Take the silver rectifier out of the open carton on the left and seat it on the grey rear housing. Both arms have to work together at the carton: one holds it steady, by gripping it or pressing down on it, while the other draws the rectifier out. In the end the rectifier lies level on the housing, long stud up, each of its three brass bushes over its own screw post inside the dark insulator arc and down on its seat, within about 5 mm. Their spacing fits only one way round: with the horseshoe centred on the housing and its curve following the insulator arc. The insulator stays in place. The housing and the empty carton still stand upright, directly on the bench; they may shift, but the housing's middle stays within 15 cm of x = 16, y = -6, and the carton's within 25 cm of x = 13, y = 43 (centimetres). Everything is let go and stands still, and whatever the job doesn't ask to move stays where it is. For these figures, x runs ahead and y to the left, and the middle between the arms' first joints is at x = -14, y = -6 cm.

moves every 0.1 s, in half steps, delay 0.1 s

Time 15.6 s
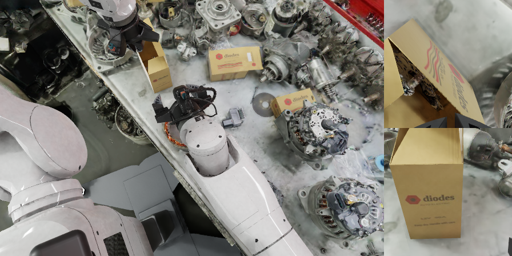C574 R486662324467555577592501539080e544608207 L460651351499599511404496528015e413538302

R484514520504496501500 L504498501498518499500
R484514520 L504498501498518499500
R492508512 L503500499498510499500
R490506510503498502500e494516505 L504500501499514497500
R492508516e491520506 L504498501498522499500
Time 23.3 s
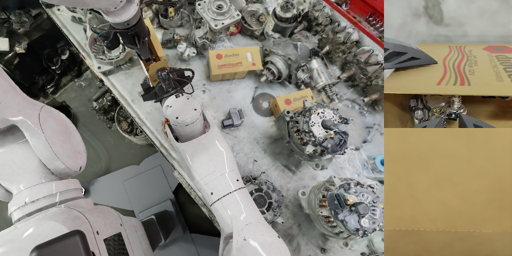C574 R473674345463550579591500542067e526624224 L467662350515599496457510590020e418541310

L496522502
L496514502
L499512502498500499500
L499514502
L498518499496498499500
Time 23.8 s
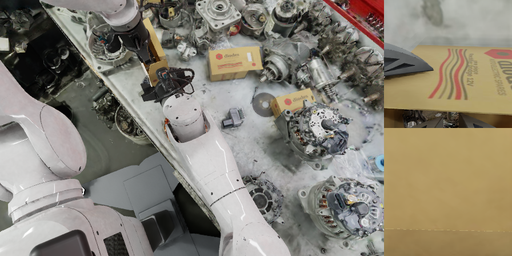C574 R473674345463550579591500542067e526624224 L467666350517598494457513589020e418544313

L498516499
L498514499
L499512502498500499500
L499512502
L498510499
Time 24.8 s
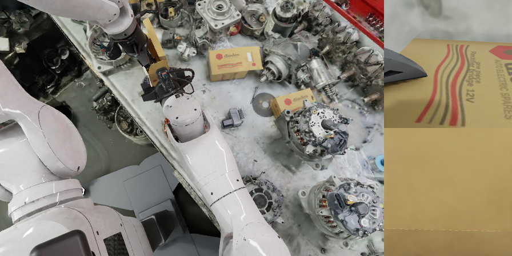C574 R473674345463550579591500542067e526624224 L468671351528596498457514589015e414546314

L504504498503498488495
L509504501507498483495
L507506500508496481500
L506504499506496485500
L499502497502498494490
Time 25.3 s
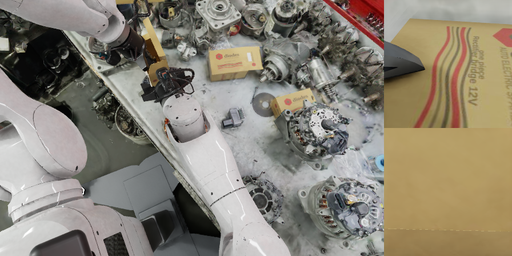C574 R473674345463550579591500542067e526624224 L470671352541591505456515589009e410547313

L498504496500500500490
L498504496500500500493
L498502496500500500493
L498502496500500500493
L498504496
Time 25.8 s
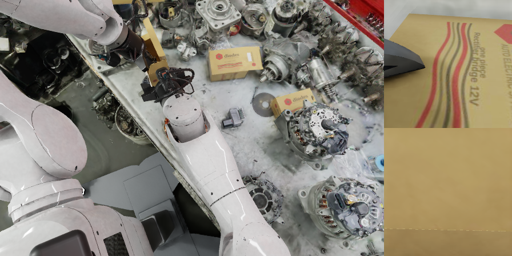C574 R473674345463550579591500542067e526624224 L470671352541591506456514589008e409547312

L498502496
L499502497
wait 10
L497490498
L494478498
L496470499
L501470503
R504502501 L499470504
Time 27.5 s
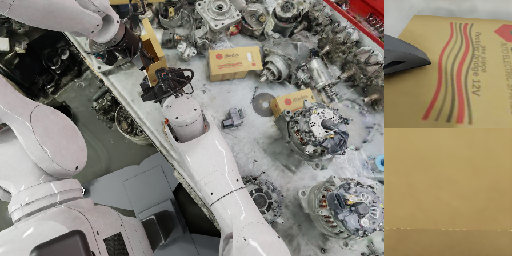C574 R472674345463550578590500543067e526624224 L469667351541591505456515589008e409545309

R504502501 L498468506
R506502502 L498466506
R506502502 L497470505
R506502502 L494470505
R506502502 L491470503
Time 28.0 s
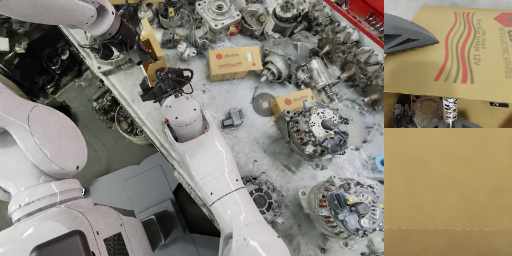C574 R473674345463550579591500542067e526624224 L468660350541591504456515589008e409541304

R507502500 L487470501
L493466503
R492500497 L494464505
R492500497 L494464505
R492500497 L497470505
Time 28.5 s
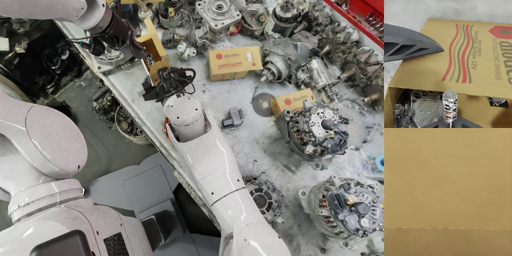C574 R474674346464550579591500541067e527624224 L465654349541591504456516588008e408538298

R494500498 L500470507
R496500499 L503466507
L504462508
L505462511
L507462512
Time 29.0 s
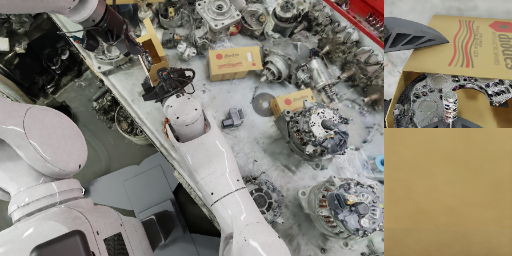C574 R474674345464550579591500542067e526624224 L464647348540591504456516588008e408535292

L507460512
L505460513
L504462512
L505462511
L505460511
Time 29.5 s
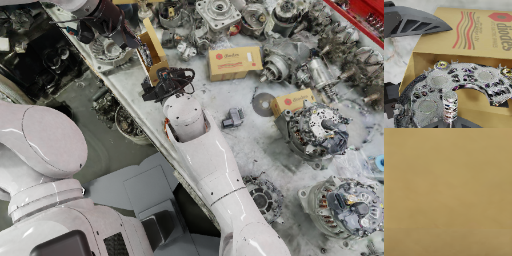C574 R473674345464550579591500542067e526624224 L464640348540591504456516588008e408533288

L507460512
L505460511
L505460511
L505460511
L505460511
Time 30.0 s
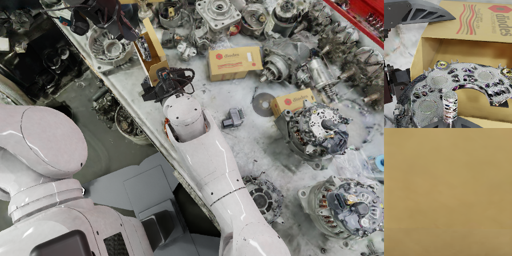C574 R473674345464550579591500542067e526624224 L464632349540591504456516588008e409532283

L505462511
L503462509
L504460508
L503460509
L503460509
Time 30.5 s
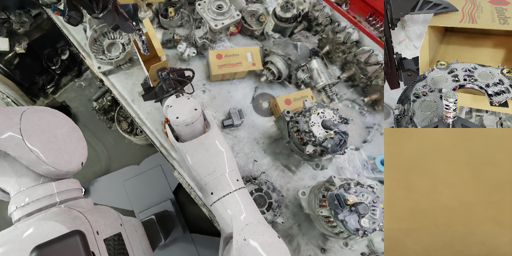C574 R473674345464550579591500542067e526624224 L464625349541591504456516588008e409531280

L503460509
L506460509
L504462508
L504462508
L503472509
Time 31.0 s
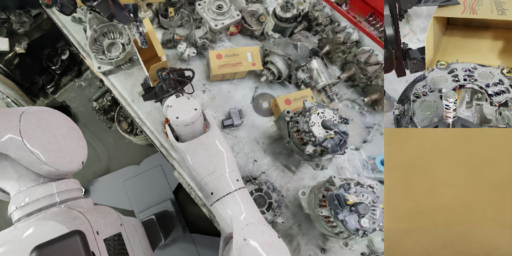C574 R473674345464550579591500542067e526624224 L464618349541591504456516588008e410530277

L504484508
L504490505
L504490505
L504490505
L504490505
L504492505
L502496504
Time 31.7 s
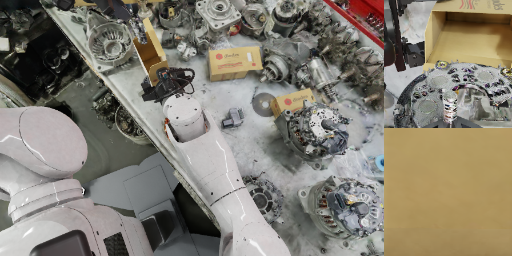C574 R473674345464550579591500542067e526624224 L464617350541591505456515589008e410530276

hold
hold
hold
R500500500500500500514 L512498503501496498493
R500500500500500500514 L523496509501492496493
R500500500500500500512 L524496507502490497493
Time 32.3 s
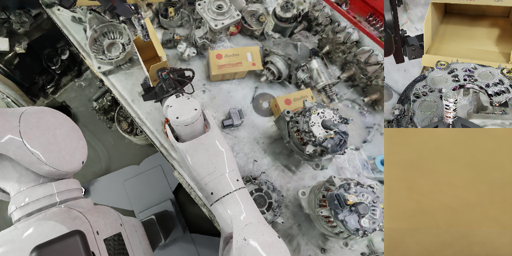C574 R473674345463550579591500542079e527623223 L468615351543590508453515587008e411530276

L523498506502490497493
R506492492 L524500504499490497493
R510486482 L525504505499488497493
R517484478 L525504505499488497493
R517484478 L523504501498490499493
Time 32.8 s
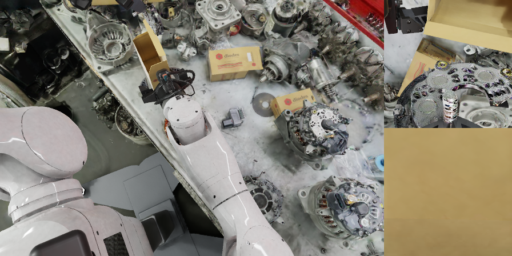C574 R474672342463550578591500543079e529623221 L474614353546588513445517582008e414529276

R516484480 L523506501498490499493
R516484480498502499500 L524508500498488499493
R517484478497504498500 L524510500497488501493
R516484480e516504480 L524510500497490501493
R516484480497502501500e515504479 L524512497496490499493
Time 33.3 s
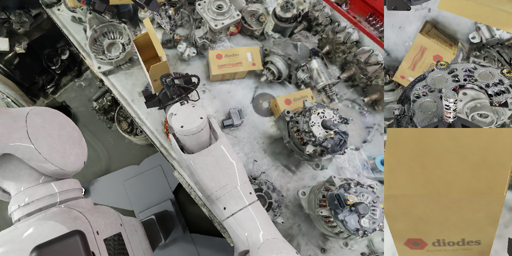C574 R478669336465552578591500541079e534622216 L482615354547587516437520575008e420527276

R519486479496504499500 L522514496493488500493
R519484479497504498500 L522516496494488501493
R517484478497504498500 L522514496494490501493
R519486479496504499500 L522516493494490501493
R517486478496502499500 L522516493493488503493
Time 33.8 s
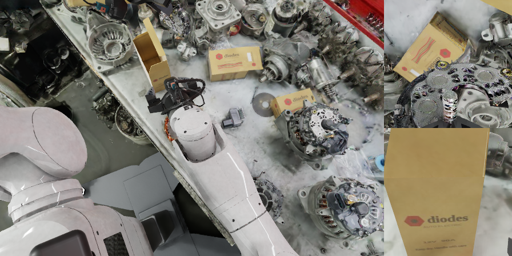C574 R482666331468556576592501538079e538621212 L489618353547587517429525566008e427526277

R519486479497502498500 L521518490492490502493
R519486479497504498500 L520518492492490502493
R519486479497504498500 L518518491491490503493
R519486479497502498500 L518518488491490503493
R522488479497504498500 L518518491492490502493
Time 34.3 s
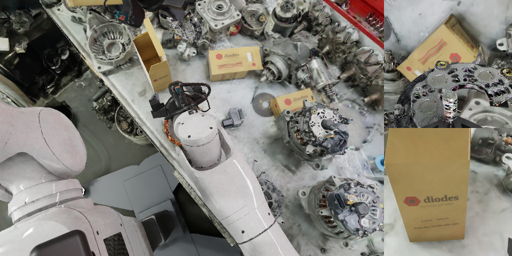C574 R486664325471560575593501536079e541619208 L495621350545588514423530557008e434525278

R521488480 L517518490492490504493
R517488478497502498500 L516518487491490503493
R520488477497502498500 L518518488491492503493e524502507
R521486480497504498500 L516520487489492505493
R522490479 L518518488491492503493
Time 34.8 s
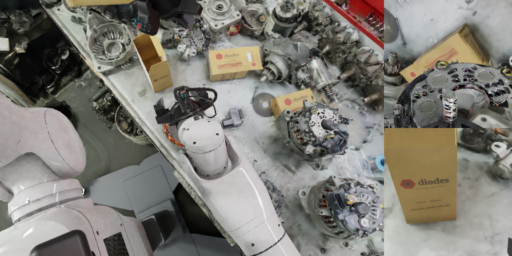C574 R490662320473563573594501534079e543618204 L500624347543590510419534548008e441525278

R517488478498502499500 L516518487491492503493
R520490477496502499500 L516518484489492505493
R520488477497504498500 L513518485489490505493
R521490480 L513518485491492503493
R517490478498502499500e512474482 L513518485491492503493e516504508
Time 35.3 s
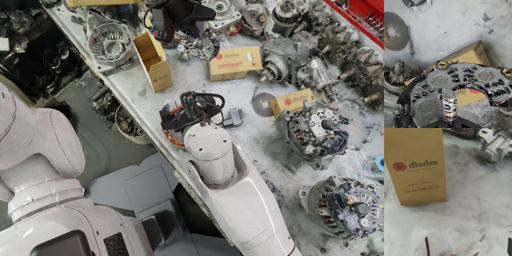C574 R494660315475565572595501532079e546615199 L504628343541591505415536538008e448526279

R521492476496502499500e515468481 L514518483488492504493e512504511
R523492477495502497500 L515516481486492503493
R520494477 L512518482489492502493
R519490479498502499500 L512518482491494503493
R521492476497504498500 L512518479488494504493
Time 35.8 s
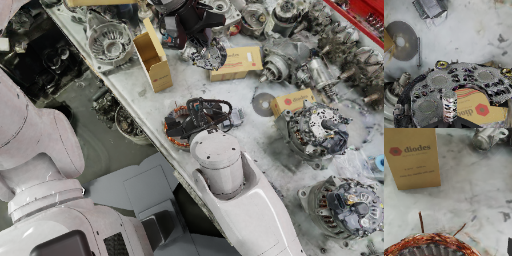C574 R498658308477568569595502530079e549610194 L509632338540592498412539526008e453527280

R520490477e512470479 L511518481488494504493e503504517
R517492478498502499500e511466481 L511518481489494505493e496502519
R523494477497502498500 L515514479489494502493
R521494476497502498500 L515514479489494502493
R520494475497504498500 L510516478488492504493
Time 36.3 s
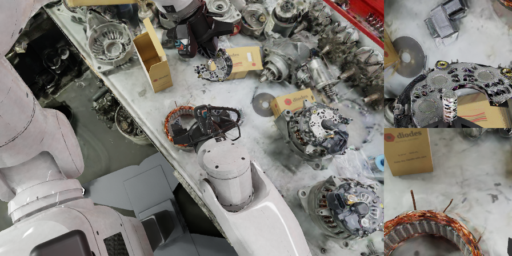C574 R502657303479570568596501528079e551606189 L513635333539592492410540517008e455528283

R517492478 L509516480488494504493e490504525
R517492478498502499500e507470478 L509516480488494504493e476502535
R521492476e506464477 L517510475486494500493
R522494474498502496500 L514512476487494501493
R520496477497502498500 L510516478489494502493e488504525
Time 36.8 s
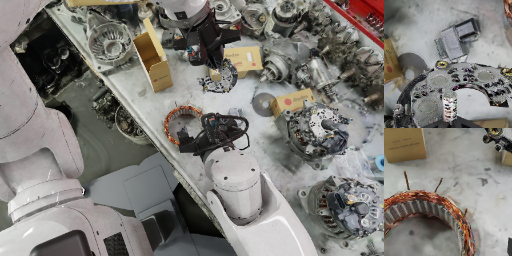C574 R507656297481572567596501526079e552601184 L516638328538591484408539507008e455529287

R517496478497502498500 L509516477489496502493e476504535
R520494475 L515510471486496500493
R520494475497502498500e502472475 L512510475487494501493
R519494476e500468478 L509514477489496502493e484508530
R519494476498502499500 L507514476489496502493e476508539
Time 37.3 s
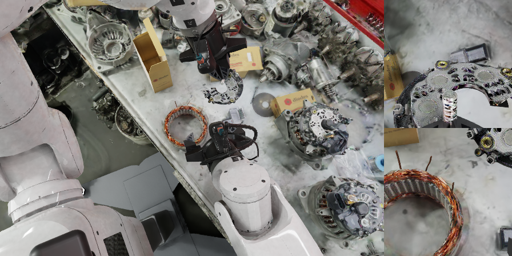C574 R511654291483574565597501525079e553597177 L519642322537590477407538498008e454531293

R520496475498504499500 L515508471486494500493
R520496475497504498500 L512510472487496501493
R517496475 L510514475489496502493e490510529
R519496476e497474476 L508514474487496501493e482512534
R520496475497502498500e497470476 L512508472487496498493
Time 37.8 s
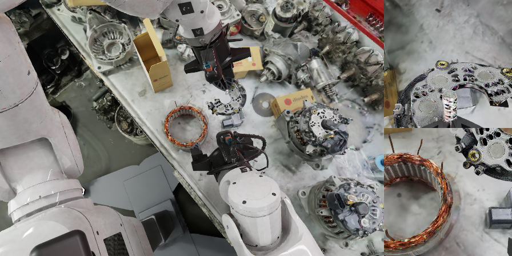C574 R515654285484575564597501523079e552594171 L523644316539587469408537489008e452533299

R521496473 L509512472487496501493
R519496476 L506514473489496502493
R519498476 L506514473489496502493e493512524
R519496476 L506514470487496501493e491514528
R518496474e495480472 L508512467486496500493
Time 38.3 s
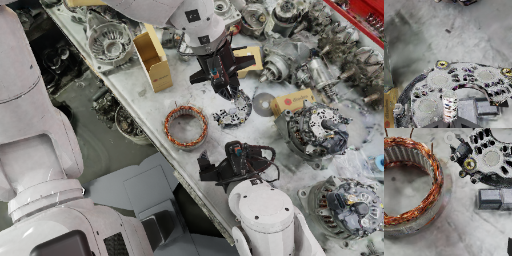C574 R519653279485576563597500523079e552590165 L525646310540584463408536483008e452535303

R519496476e494478474 L507512471487496501493
R519498476 L506512473489498502493
R519496476 L505514472489498502493
R518496474 L506514470487496501493e501514520
R517496475 L506512470488496499493e498514521
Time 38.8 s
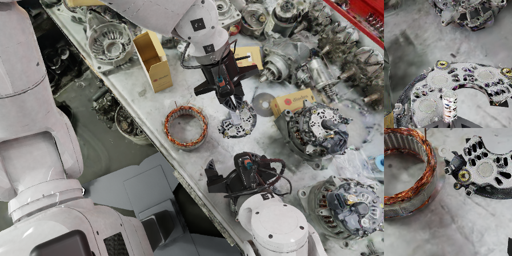C574 R523653273485576563597500523079e550588158 L528648304541580457409534476008e453537306

R517498475 L506512470488496499493
R520496475 L509512470487496501493
R520496475e489486473 L507512468487498501493
R517496475e488486475 L505512472490498500493
R517498475 L506512473488496499493
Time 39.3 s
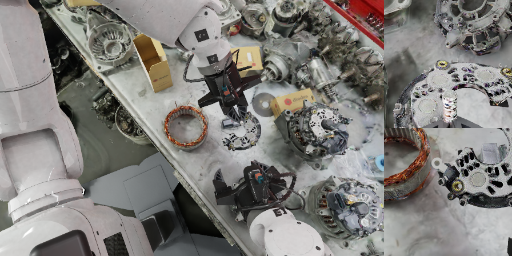C574 R527652267485576563597500523079e547587150 L531651297544575451410532469008e455540310

R517498475 L506512470487498501493
R517496475 L507512468487498501493
R516496477 L506512470490498500493
R519496476 L505512472490496500493
R517498475 L506512470487496501493
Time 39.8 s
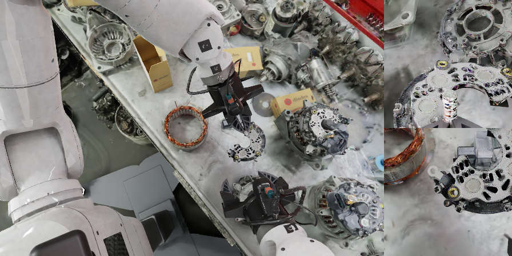C574 R531652261485576563597500523079e545586144 L533653291546571446411530464008e457543312

R518498474 L506512470487498501493e505520521
R516498477 L505512472488498499493
R517496478 L506510473488498499493
R517496475 L506512470489498502493
R517496475 L507512468489498502493
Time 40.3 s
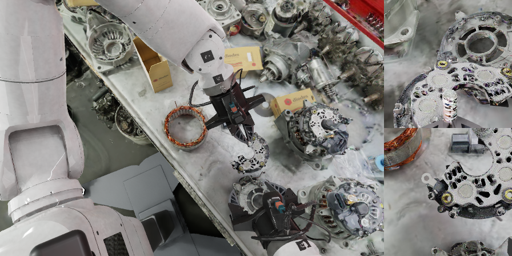C574 R535651254485576563597500523079e541587137 L536656284547565441413525459008e460547316

R516498477 L506512473490498500493
R516498477 L506512473488498499493
R517496475 L507510471487496501493
R520496475 L506512473487496501493
R519498476 L506512473490498500493
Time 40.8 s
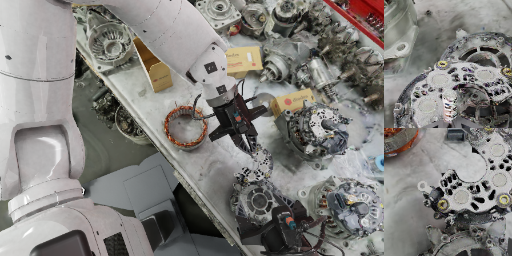C574 R538651249485576563597500523079e538588132 L538658278549560437414522454008e463551318

R519498476 L506512473490498500493
R519496476 L506512473489498502493
R521496476 L505512472489498502493
R520498477 L506512473490498500493
R519498476 L506512473489498502493e510528514
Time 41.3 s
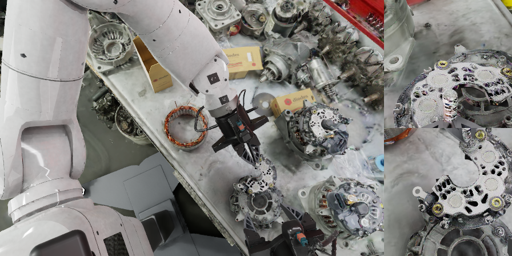C574 R542651243485576563597500523079e534589127 L541661271550555433415517451008e467556320

R520498475 L505512475489498502493e510528514
R520498475 L505510475487498501493
R515498481 L504510481492500502493
R513496485 L502510482492500502493
R514498483 L504508481492498502493
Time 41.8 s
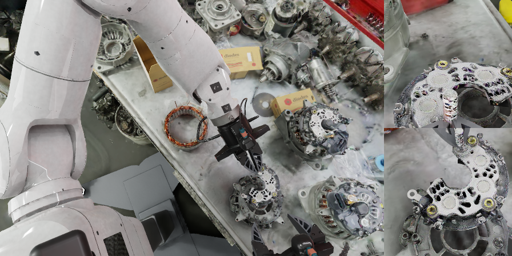C574 R546651237485576563597500523079e530591123 L543663266551550429415512448008e470561322

R515498486 L502508482493498503493
R512498486 L502508482493500503493
R512498486 L502508482494500501493
R512498486 L501508484493500500493
R511498488 L500506486494500501493e502518508
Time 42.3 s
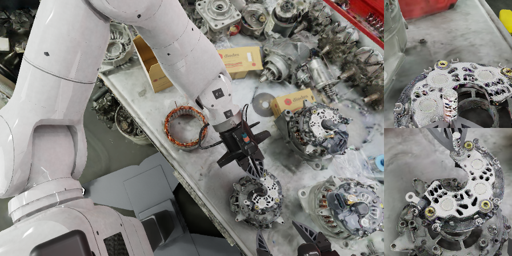C574 R548651234485576563597500523079e529592121 L544665263551547428416509446008e472564322

R510498490 L501506488496500502493
R508498491 L501502488494500501493
R507498493 L501504488494500501493
R507498493 L501504488494500501493
R507498493 L500504490
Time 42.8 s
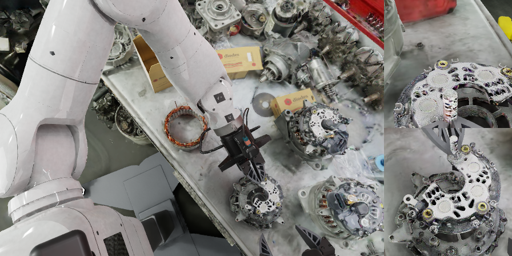C574 R549651231485576563597500523079e527592120 L545666260551545427416506446008e473567323

R507498493 L500504490494500501493
R508498491 L501504488
R507498493 L500504490
R507498493 L500504490496502502493
R508500491 L502504489
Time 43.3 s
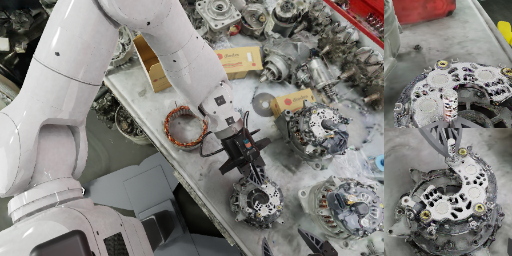C574 R550651230485576563597500523079e526593119 L545667259551544426416504445008e474569324

R507500493 L500504490497500501493
R507498493 L500502490496500499493e497514508
R508498491 L498504489494500501493e498518511
R507498493 L500504493
R505498496 L499502494
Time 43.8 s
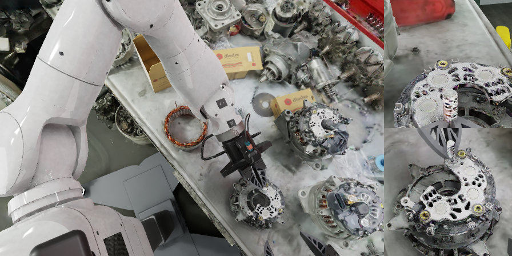C574 R551651228485576563597500523079e525593119 L546668257551542425417502445008e475572324

hold
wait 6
L499506502497500501493
L499512502
L501516506496498502493
L502512504
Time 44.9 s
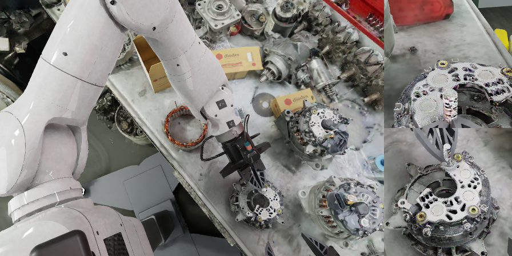C574 R552651228485576563597500523079e525593118 L545670257550541424416500445008e476574325

L501510503
L499510502
L501510503
L502512501
L502508501
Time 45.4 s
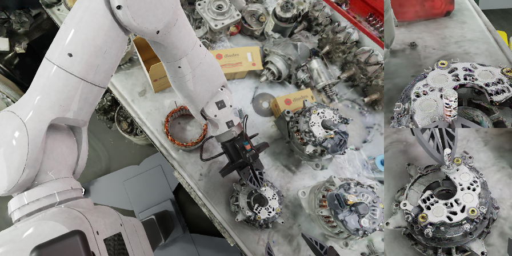C574 R552651228485576563597500523079e525593118 L545673257550540424417499445008e476577325

L500508500e497512505
L502508501e498512506
L502508504
L502508504
L502510501
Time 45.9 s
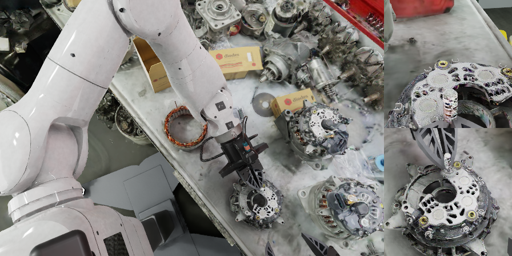C574 R552651228485576563597500523079e525593118 L545674257550540423417499445008e477578326

L502508501
L500508500
L502508501
L500508500
hold
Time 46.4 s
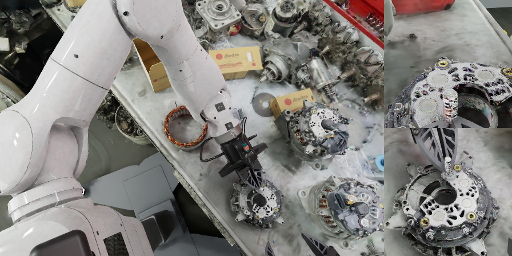C574 R552651228485576563597500523079e525593118 L545676257550540424417499445008e477580326

hold
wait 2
L502500501500500500514
L502500501500500500507
hold
hold
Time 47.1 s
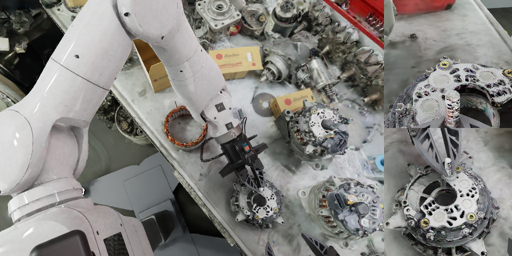C574 R552651228485576563597500523079e525593118 L546676257551540424417500445015e477580326

hold
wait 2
L497490505500500500504
L494480508
L494472513
L496478509
